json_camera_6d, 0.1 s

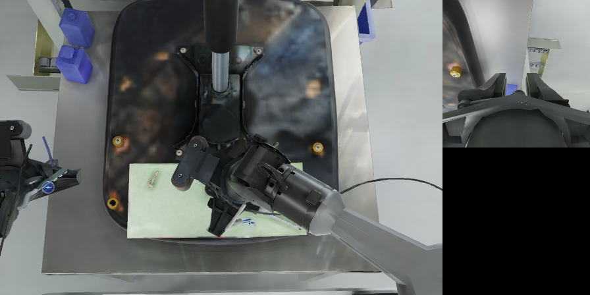R 13 67 829, -15 16 98, -45 87 -21, 37. L -291 32 815, -3 -21 98, -100 4 -2, 23. Camera 919, 0 -30 -95
{"right": {"position": [0.013, 0.067, 0.829], "rotation": [0.879, 0.472, 0.063, -0.451, 0.867, -0.213], "gripper": 0.037}, "left": {"position": [-0.291, 0.032, 0.815], "rotation": [0.036, 0.977, 0.208, -0.999, 0.042, -0.024], "gripper": 0.023}}

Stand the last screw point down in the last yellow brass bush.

{"right": {"position": [0.039, 0.058, 0.815], "rotation": [0.817, 0.573, 0.068, -0.549, 0.807, -0.218], "gripper": 0.024}, "left": {"position": [-0.253, 0.035, 0.816], "rotation": [-0.036, 0.975, 0.218, -0.999, -0.039, 0.011], "gripper": 0.024}}
